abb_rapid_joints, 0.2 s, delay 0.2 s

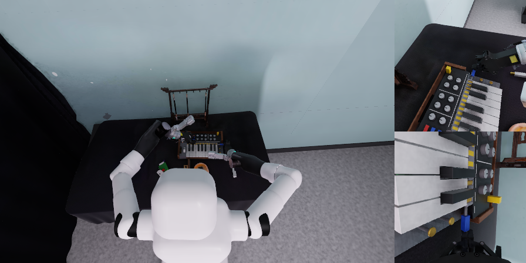R joints 70 46 -111 -85 18 27 -13, 579 -212 39, 81 16 -56, 57 -1 82, 1. L joints -63 24 63 -61 -28 32 -50, 567 2 133, 23 -67 -70, -95 -32 0, 29. Camera -148 -30 1257, 57 1 -82, -1 -100 -1
T_ROB_R: MoveAbsJ [69.9,45.5,-110.9,-85.2,17.8,26.6,-13.3], vmax, fine, tool0;
T_ROB_R: g_MoveTo 1.4;
T_ROB_L: MoveAbsJ [-62.9,23.9,63.1,-61.1,-28.3,32.0,-49.6], vmax, fine, tool0;
T_ROB_L: g_MoveTo 29.0;

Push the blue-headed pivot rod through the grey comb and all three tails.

T_ROB_R: MoveAbsJ [69.5,44.0,-110.5,-85.4,18.3,28.2,-13.7], vmax, fine, tool0;
T_ROB_R: g_MoveTo 1.9;
T_ROB_L: g_MoveTo 29.5;
